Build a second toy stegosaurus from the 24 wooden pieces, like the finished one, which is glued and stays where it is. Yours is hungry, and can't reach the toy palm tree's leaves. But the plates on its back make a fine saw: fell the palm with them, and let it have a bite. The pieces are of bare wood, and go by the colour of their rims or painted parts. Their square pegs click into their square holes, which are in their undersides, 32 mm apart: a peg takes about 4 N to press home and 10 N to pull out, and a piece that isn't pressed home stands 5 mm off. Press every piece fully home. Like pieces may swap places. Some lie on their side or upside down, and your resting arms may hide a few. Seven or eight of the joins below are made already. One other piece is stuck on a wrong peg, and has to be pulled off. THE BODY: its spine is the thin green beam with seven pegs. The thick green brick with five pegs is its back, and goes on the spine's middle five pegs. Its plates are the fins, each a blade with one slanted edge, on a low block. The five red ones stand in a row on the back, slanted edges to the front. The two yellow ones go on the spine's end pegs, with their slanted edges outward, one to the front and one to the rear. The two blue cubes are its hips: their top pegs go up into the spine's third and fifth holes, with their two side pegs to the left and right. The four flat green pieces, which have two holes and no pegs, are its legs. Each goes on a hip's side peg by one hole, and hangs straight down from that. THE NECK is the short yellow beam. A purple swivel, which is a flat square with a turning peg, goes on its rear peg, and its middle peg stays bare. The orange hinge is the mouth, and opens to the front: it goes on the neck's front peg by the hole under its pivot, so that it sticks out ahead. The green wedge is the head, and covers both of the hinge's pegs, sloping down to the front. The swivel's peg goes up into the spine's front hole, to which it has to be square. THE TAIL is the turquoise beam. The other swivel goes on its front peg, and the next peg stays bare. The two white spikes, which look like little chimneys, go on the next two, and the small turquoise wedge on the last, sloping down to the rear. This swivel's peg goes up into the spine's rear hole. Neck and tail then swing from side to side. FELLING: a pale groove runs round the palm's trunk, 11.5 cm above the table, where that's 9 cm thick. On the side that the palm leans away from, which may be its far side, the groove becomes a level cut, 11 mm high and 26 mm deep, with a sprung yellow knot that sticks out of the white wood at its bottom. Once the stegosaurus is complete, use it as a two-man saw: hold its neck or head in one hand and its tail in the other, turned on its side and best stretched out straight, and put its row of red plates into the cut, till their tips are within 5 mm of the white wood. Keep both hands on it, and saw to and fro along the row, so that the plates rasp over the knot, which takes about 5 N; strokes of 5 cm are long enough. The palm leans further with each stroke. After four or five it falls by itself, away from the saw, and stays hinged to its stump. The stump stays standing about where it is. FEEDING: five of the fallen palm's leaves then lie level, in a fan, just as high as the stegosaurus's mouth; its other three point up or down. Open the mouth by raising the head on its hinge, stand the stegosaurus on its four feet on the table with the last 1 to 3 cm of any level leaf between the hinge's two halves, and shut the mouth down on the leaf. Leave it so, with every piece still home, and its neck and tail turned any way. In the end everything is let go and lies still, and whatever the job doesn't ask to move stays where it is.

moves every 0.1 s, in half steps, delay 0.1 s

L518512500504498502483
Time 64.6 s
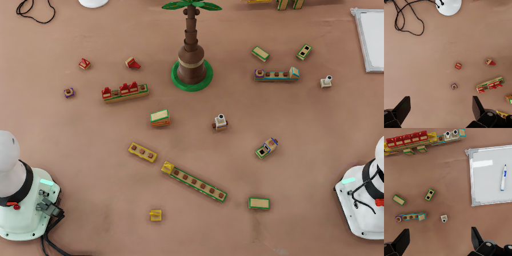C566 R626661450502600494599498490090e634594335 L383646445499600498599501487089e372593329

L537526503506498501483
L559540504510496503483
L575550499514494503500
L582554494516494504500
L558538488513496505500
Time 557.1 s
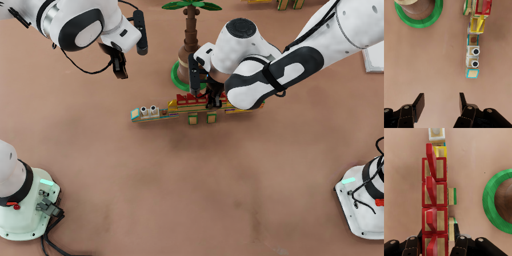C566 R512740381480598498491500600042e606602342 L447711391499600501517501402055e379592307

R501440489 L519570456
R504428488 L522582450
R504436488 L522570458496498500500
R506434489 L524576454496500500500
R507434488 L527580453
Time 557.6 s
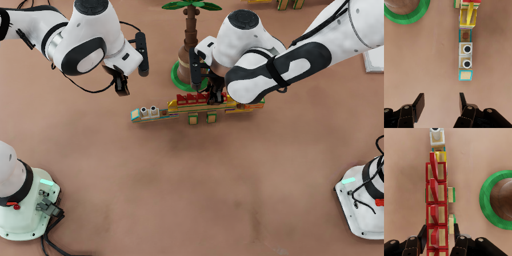C566 R513733381480598498491500600042e609600338 L447722383499600502516502401055e380592307

R508430489 L528590447496500500500
R505442487 L525574457
R515432485496508500500 L523570460496502500500
R524422485490514497500 L522566466
R542434488482526495500 L520550475
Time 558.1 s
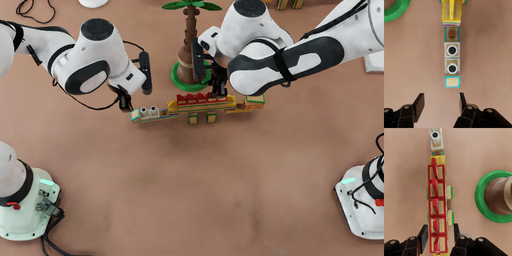C566 R515724382480598498493501600042e613597332 L449733376500600501515501401055e382592312

R554446492479536493500 L519538481
R557468494474542493513 L520524488
R560488493472548492513 L520516492
R558498488471550491513 L519514494
R556502484469550490500 L519514494
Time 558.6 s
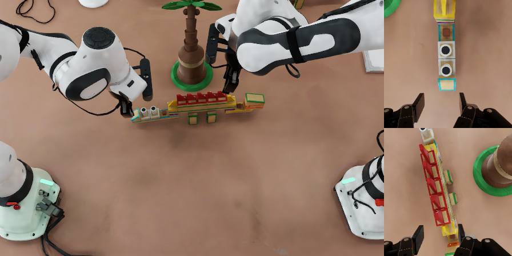C566 R527719383482598488515515598055e618594327 L449737374500600501514501401055e383592316

R551502481469550490500 L519512494
R549498480469550490500 L517510498
R545498479471550491500 L512504502
R544496476471552491500 L508500506
R541496474471552491500 L502498505
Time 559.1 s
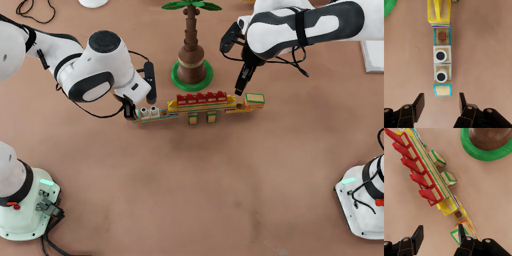C566 R539723382481594473546533582055e620594329 L452739372500600500514500401055e384593319

R540494471469550490500 L496498507
R537494472468550492500 L494498503
R533492472468550492500 L493498501
R530492473468550492500 L496498500
R528490472468550492500 L496498498
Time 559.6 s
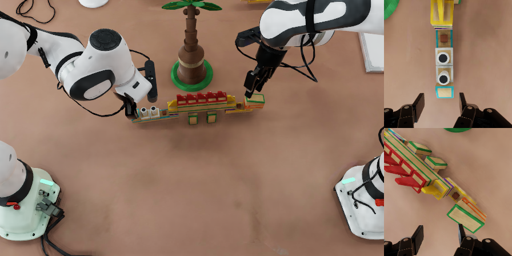C566 R547725379476590463567543560055e622594329 L452739373501600500515500401055e384593320

R524490472468550492500 L496498498
R522488471468548492500 L496498498
R519486472467548494500 L496498500
R517486473467548494500 L496498500
R515484476467550494500 L496498500
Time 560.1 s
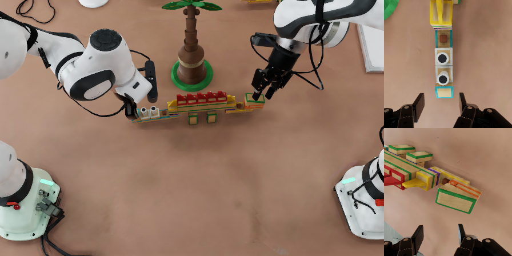C566 R553727376466582454582549528055e624594330 L452739373500600500515500401055e384593320

R512484477467550494500 L496498500
R509482480466548496500 L496496500
R509482480466548496500 L497496501
R505480482464548495500 L497496501
R503480486463548497500 L497496501
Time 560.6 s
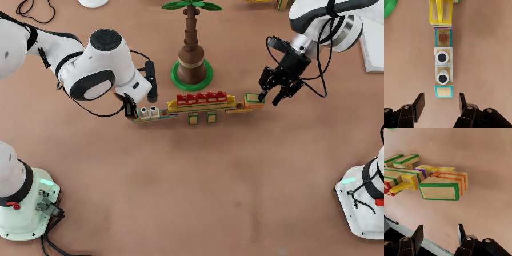C566 R558729373452573451586549490055e625594332 L452739373500600500515500401055e384593320

R499480488463548497500 L497496501
R498480490464548499500 L497496501
R498482495462546498500 L497496501
R497482496462546498500 L497496501
R496484500462546500500
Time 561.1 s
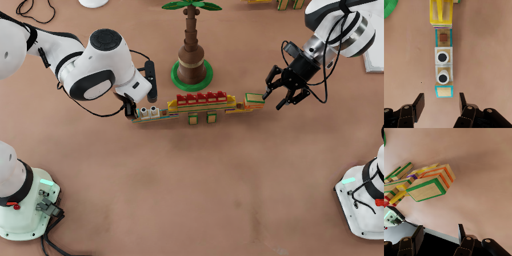C566 R559728372440564452580544459055e627594332 L452739373500600500515500401055e384593320

R494484503462546500500
R494488508462546503500
R493490510461546505500
R493492514461546505500 L499502497
R493496517459546505500
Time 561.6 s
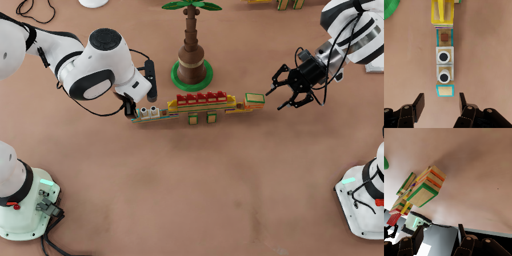C566 R561728374426554461562535430055e629594333 L451738373500600500515500401055e384593319

R495500522458546507500
R495504527458546507500
R497510532459544510500
R497514535459544510500
R497520535460542511500
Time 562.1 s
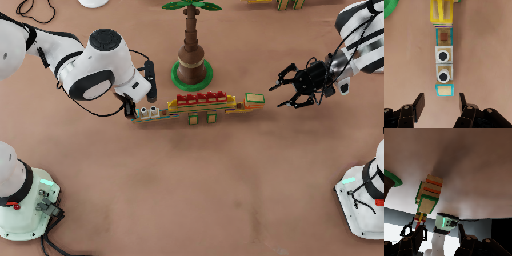C566 R562728378414545475537520409055e630595337 L451738373500600500515500401055e384593319

R498526533462538512500
R498526530468532510500
R494526524475522509500
R491524518480514508500
R487518516485508508500
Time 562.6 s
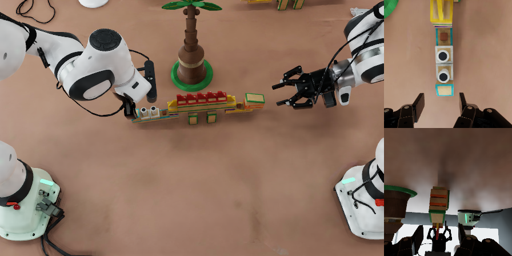C566 R565733382408538488516507402055e631598345 L451738373500600500514500401055e384593319

R486516518487506507500
R485516519490506506500
R487518520490506506500
R486516518492504507500
R487512516494502506500
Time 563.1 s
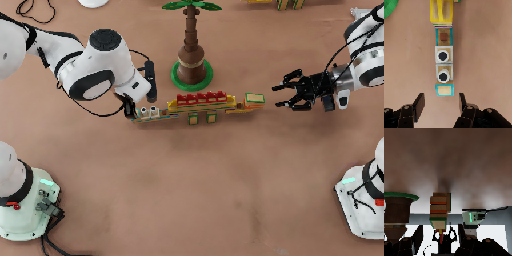C566 R565736383408537490511502401055e631599349 L451738373500600500514500401055e384593319

R485506515494502506500
R485502515495500504500
R486500513497500505500
R486500513497500505500
R487502511
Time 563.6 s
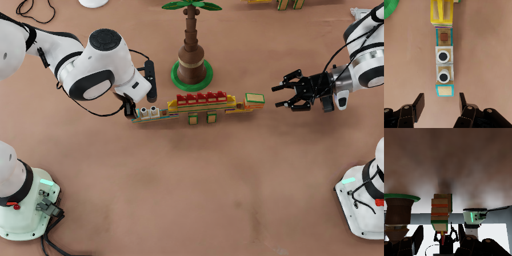C566 R564737384407536491511501401055e631601351 L451738373500600500514500401055e384593319

R490504506
R492504503
R496502500
R496500498
R497498496
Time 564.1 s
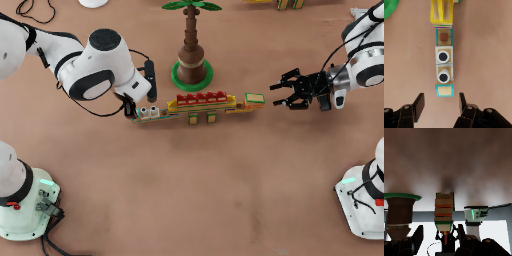C566 R563738385406534490510500401055e630602354 L451738373500600500514500401055e384593319

R499496497
R499496497
R501496498
R503496499
R503496499
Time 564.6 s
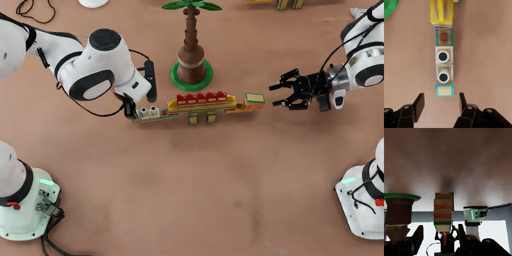C566 R563738385406534490511500401055e630602354 L451738373500600500514500401055e384593319

R503496499
R501496498
R501496498
R489500494498504499500 L499514497
R479504493498508499500 L500526496500498500500
R463510489500506500500 L500542496
R457516484 L502552496
R459520483 L504556497
R465524486 L507558499
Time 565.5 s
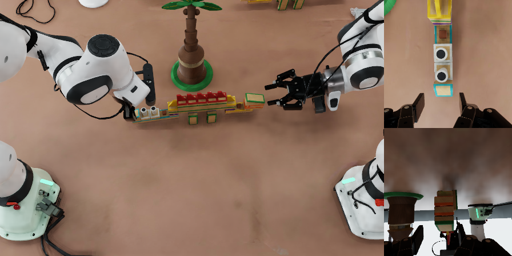C566 R558738385406533493506499400055e628602354 L450741372500600502514502401055e384593320

R472526490 L508554502495496502500
R477528492 L508548506496496500500
R480530494 L509544509496496500500
R480530496 L510540512
R479532498 L510538512
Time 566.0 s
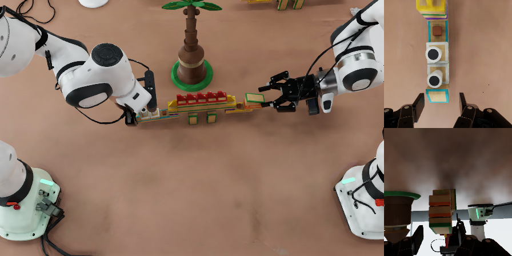C566 R553738383406533494506499400055e626602354 L450748371499600502515502401055e386594328

R481530497 L511532510
R483530498 L513530509
R485528499 L515528510
R488526501 L515524510
R490526502 L515522510
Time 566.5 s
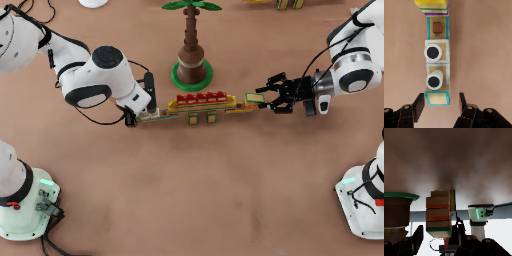C566 R551739383406533494506499400055e625603355 L449750371499600502515502401055e386595331

R492524503 L514520507
R493524501 L514518507
R493522501 L514518507
R496516500 L512518507
R499508502 L509516500
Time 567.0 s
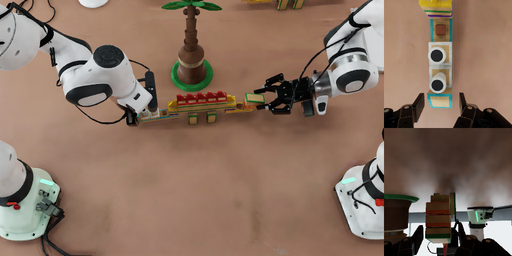C566 R550742383406534493508500400055e624604357 L451751373500600502516502401055e387596334

L506514497
R503496504 L503506495
R504494502
R504494502 L497494501
R504494500 L496492503
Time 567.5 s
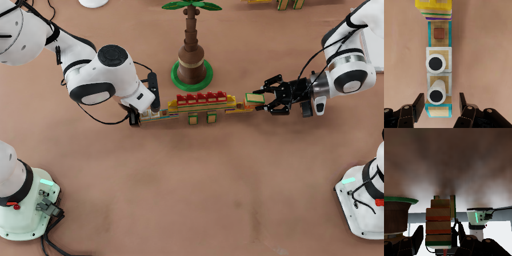C566 R550743383406534493508500400055e624606358 L452753372500600499516499401055e388598338

R504494500 L496492503
R503494499 L496494503
R501494498 L495494502
R500494496 L495494502
R500494496 L495494502
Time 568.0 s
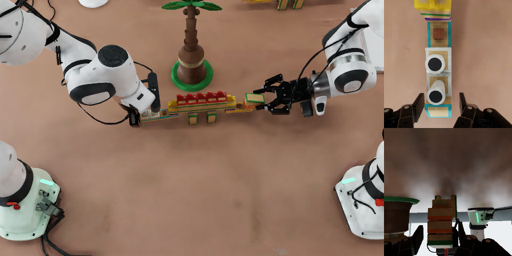C566 R550743384406534493507500400055e624606358 L452753372500600500516500401055e388598338

R502494496 L495494502
R502494496 L495494502
R502494496500500500460 L496496500502500501460
R504494497500500500460 L494498499500500500460
R502494496500500500460 L493500496499500502460
R501496498500500500462 L494500494499500502461
R503496499500500500468 L494502494499500502468
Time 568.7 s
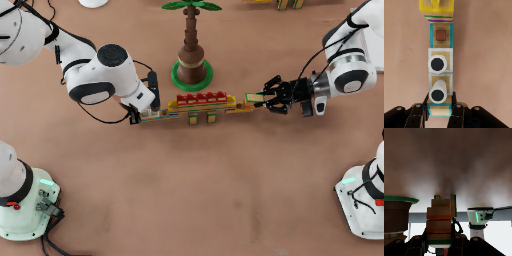C566 R550743383406534493508500400032e624605358 L452752373500600501516501401032e387597337

R502496501500500500469 L495502497499500502468
R502496501500500500468 L495500497499500502468
L495500497
L495500497
L495500497
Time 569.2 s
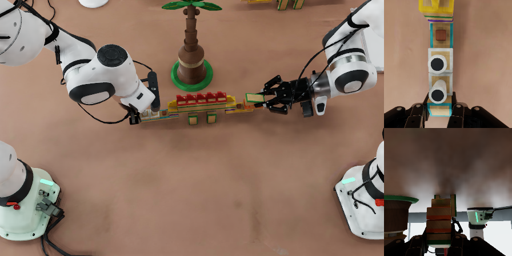C566 R550742383406534493508500400032e624605357 L452752373500600501516501401032e387597337

L495500497
L495500497
L494500499
L496500500
L496500500
L496500500
L496502500
L496502500
L496502500
L496502500
L496502500
L496502500
L496502500
L496502500
R502498501 L496498500
R502494501 L496494500
R502482501 L496484500
R502474501 L495474502
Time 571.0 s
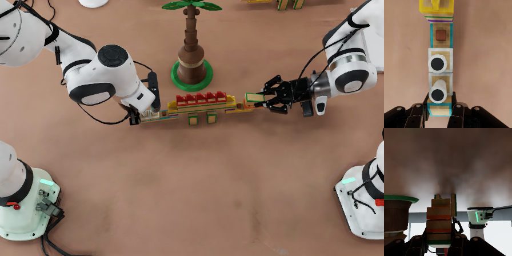C566 R550742383406534493507500400032e624605357 L452752372499600500516500401032e387597336

R503466499494500499490 L495466504494504499490
R501462498488498498490 L494462506489504499490
R500462500477498497490 L494464508480506496490
R501466503470498498490 L493466510471506496490
R501470503465500497490 L491470513463506497490
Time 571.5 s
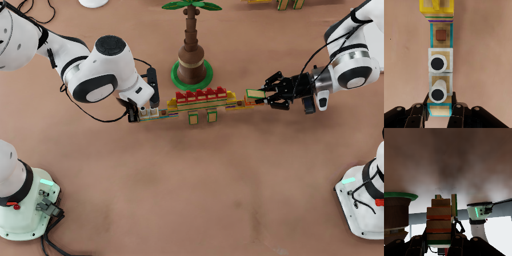C566 R550737383406534490507491401032e625602353 L452746370500600492516492402032e386595330

R499474506463500497490 L492474516461508497490
R499478511462502496490 L492476516459508496490
R500480513462502496490 L493480517457508495490
R500482513461502497490 L493486517455508495490
R502484513461502497490 L494492520452508493490
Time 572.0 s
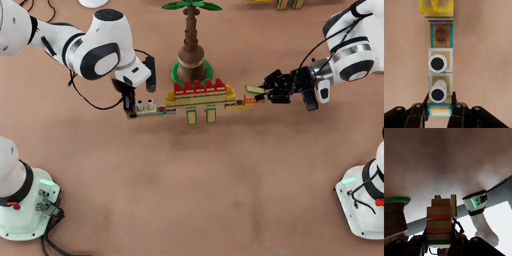C566 R549731383407532483506467406032e626600349 L451739370501596471513471405032e385595331

R502486513461504497490 L497496523450508492490
R504488514460504499490 L495500527451508490490
R504488514460504499490 L496502529451508490490
R504490514460504499490 L496502529450508492490
R501494514459504501490 L493502530450508492490
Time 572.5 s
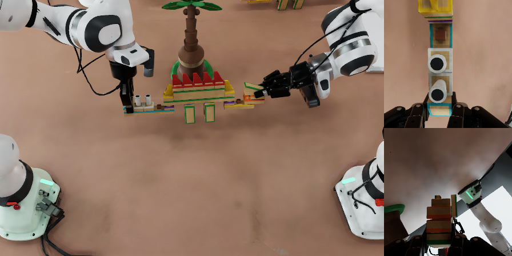C566 R548728383407529477503444417032e626600349 L449734370501585447509447416032e383598342

R501496514459504501490 L491504534452508493490
R500504513458504503490 L489512537452510493490
R498512512458504503490 L488518539454510494490
R496520512459504505490 L486526540454510494490
R493526512459504505490 L484532543455510495490
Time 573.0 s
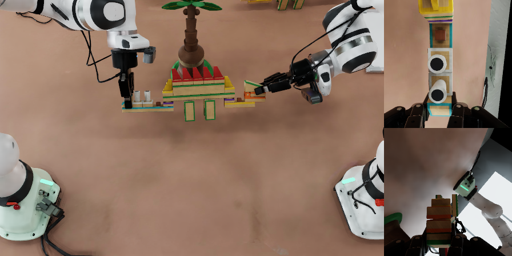C566 R548725383407524474498423436032e626601351 L449729371502565424505424436032e382608359

R492530511456502506490 L481536544455512495490
R491530513456502506490 L480540546457512495490
R491532513455502508490 L479542543456512497490
R490532511455502508490 L479544543456510497490
R490532511455502508490 L480546542458510498490
